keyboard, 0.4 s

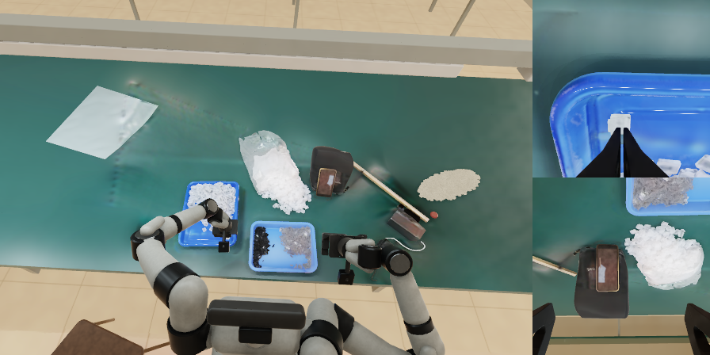R 258 875 358, 1 83 55, -100 -1 3, 89. L -140 1188 506, 1 100 0, -100 1 -2, 1. Camera 1215, 2 82 57, 100 -3 0

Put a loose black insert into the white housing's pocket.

L> a1 f5 s2 x1
